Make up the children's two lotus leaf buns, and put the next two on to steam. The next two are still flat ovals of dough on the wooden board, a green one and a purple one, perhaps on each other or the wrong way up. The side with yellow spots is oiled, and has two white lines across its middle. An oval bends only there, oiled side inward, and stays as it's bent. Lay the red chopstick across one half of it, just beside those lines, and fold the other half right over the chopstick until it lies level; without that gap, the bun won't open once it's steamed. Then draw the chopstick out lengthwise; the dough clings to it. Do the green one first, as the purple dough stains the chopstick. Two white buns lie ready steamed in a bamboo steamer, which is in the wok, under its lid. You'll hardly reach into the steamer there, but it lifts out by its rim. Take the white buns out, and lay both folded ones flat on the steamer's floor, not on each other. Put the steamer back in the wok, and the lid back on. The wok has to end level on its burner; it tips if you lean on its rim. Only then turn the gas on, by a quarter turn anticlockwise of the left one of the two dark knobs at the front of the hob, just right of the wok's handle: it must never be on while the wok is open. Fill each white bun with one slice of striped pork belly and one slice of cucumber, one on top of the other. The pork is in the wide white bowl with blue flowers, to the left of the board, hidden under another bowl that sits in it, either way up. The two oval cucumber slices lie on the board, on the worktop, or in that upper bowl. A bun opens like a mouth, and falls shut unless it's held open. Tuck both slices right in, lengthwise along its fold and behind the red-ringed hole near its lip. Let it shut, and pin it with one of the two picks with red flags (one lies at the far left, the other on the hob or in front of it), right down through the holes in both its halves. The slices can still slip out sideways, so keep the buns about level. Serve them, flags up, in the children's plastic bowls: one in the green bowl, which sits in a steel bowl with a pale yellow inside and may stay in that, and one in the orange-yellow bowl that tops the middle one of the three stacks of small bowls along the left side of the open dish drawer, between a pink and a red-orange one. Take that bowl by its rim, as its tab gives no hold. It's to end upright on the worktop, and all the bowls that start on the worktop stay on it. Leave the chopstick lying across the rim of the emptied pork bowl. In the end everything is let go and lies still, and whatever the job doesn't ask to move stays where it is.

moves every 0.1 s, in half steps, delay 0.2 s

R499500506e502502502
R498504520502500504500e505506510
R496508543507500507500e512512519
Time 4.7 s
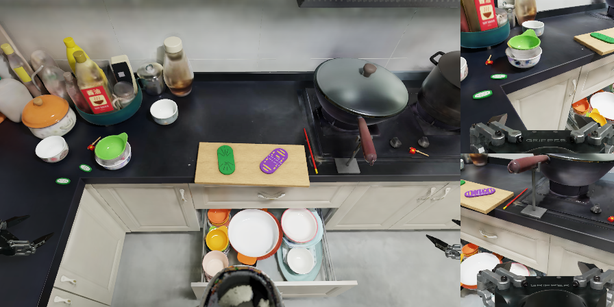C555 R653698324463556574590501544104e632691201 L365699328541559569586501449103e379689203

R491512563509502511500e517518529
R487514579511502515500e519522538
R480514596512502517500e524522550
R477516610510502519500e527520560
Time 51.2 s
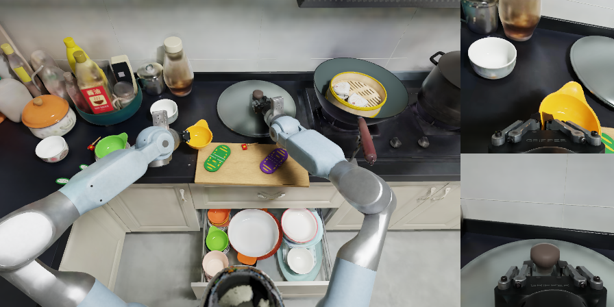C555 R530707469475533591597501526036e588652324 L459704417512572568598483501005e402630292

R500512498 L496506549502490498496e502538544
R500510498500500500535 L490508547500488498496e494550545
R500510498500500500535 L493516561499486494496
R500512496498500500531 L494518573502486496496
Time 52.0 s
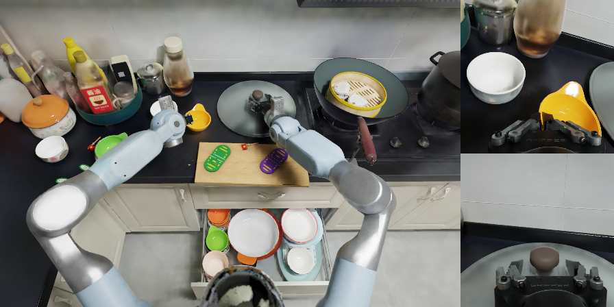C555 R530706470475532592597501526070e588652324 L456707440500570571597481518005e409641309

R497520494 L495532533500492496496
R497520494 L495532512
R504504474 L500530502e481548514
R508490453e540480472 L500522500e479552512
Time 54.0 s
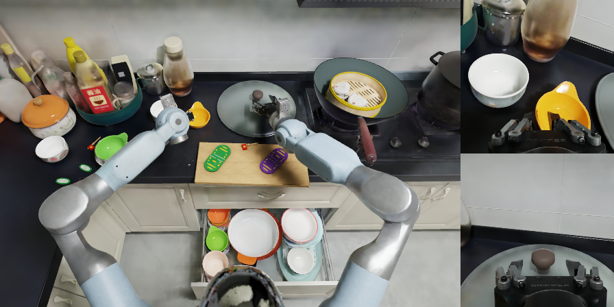C555 R533699459475532591597501526070e596646317 L455709441498570571595479524023e403659315

R500504498 L501496492
L503496492
L501492492
L500492496
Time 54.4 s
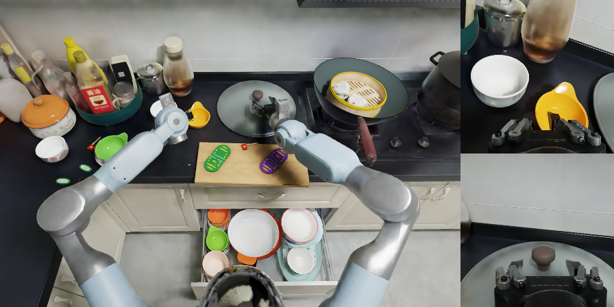C555 R533700459475533591597501526070e596646317 L455707440498570571595479524023e402661315

L500494498e496514502
Le496516502
L500504500
hold
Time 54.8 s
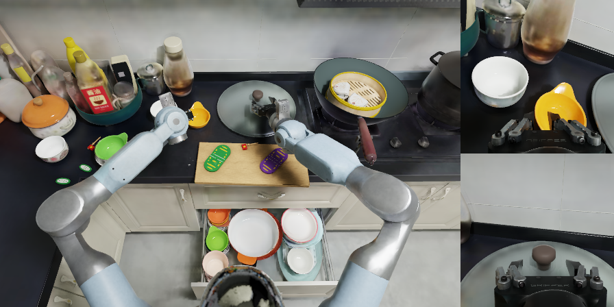C555 R533700459475533591597501526070e596646317 L456706439498570571595479524023e402661315

hold
hold
R520478498498498500460 L480498482501506506511
R538454495494496499460 L461494463501514512511
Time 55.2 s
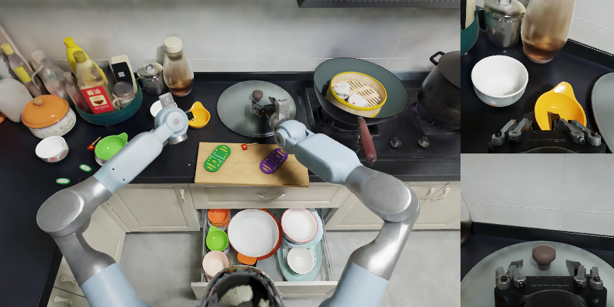C555 R533700459475533591597501526070e597645316 L456706439498570571595479523023e400662313

R550430498494496499468 L452490454501516512508
R532444501498498500487 L473492468501510508500
R532450501498498498500 L475494468501510508500
R536452495494496497500 L466494461501516512500
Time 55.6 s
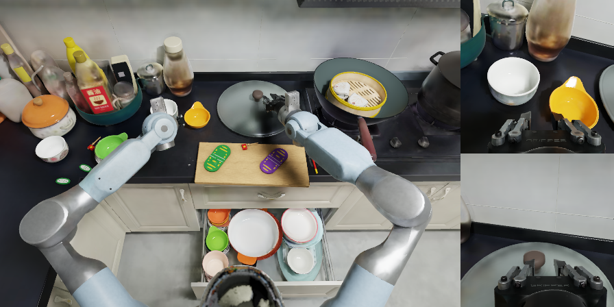C555 R540691458473538588596501529028e600642312 L447705431499570571598487514032e391663306

R550428500496498498500 L450490456503514512500
R536448501 L471494468501510508500
R540458499498498498500 L475494466501512508500e476484458
R550462494492496497500 L466492459501514512500e469482444
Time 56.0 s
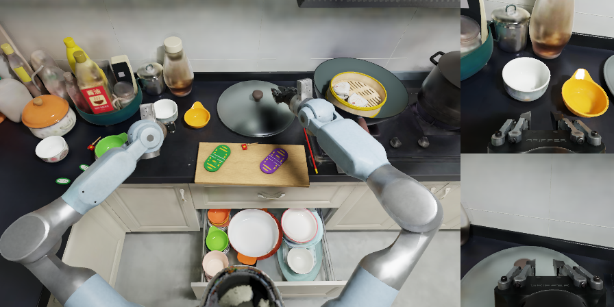C555 R547682457472541587595501530028e602639309 L440703425500569572600493506032e385663298

R566444498494498499500 L448488454501514514500
R546456500 L471494468501510508500
R552474497498498498500 L471494468501510506500
R560486493494496497500e497482486 L466494461501516510500e488442431
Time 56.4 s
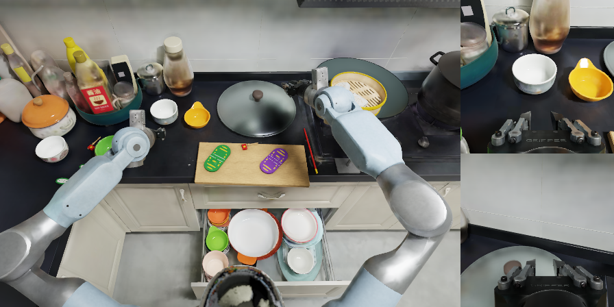C555 R557675456471546584595501532028e603636306 L432702418501569572600501497032e380660288

R580478495494498499500e495480486 L450488454501514514500
R556480497 L461490467501508510500
R556488497496500496500 L463490467501508510500
R562498493494496497500 L458496459501512512500
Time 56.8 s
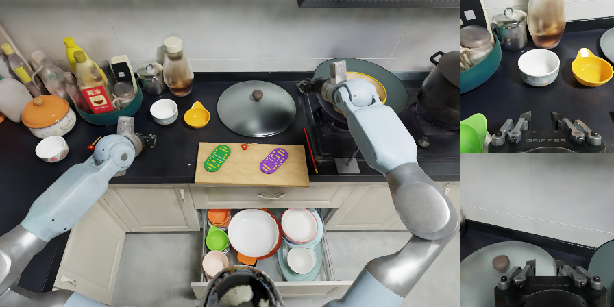C555 R568673454469550581594501535028e604634304 L426700411504569573599508487032e378651276

R580496495494498499500 L450490454501514514500
R558498497e488492501 L465492467501510508500e511456445
R556502497496498498500e484490503 L465490467501508508500
R562504493495494494500 L458492459501512512500
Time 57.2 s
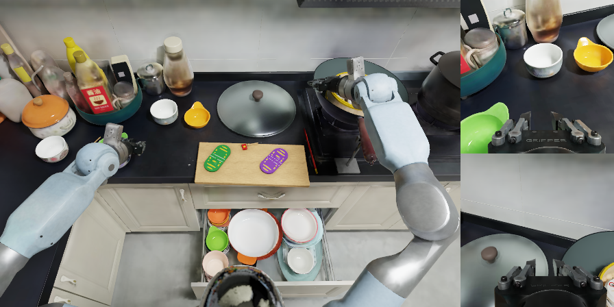C555 R581673452468554578593502537028e604635304 L419699403506569572596515478032e378644263

R580504495496498496500 L456492458501514510500e505482437
R558506497 L467494469501508508500e512474453
R546506498496500498500 L470494473501506508500
R538506495e483502516 L476496474501508506500
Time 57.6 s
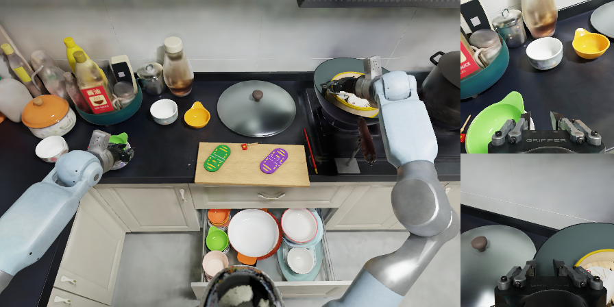C555 R592675451467558575592501540028e603635305 L411698396506569572593523471032e379640253

R538506499498500498500e483502514 L478496478500506504500e515476467
R534506497498498496500 L482496481500506504500e530456471
R526502500 L480496482501504506500
R520502500498500498500 L483500485
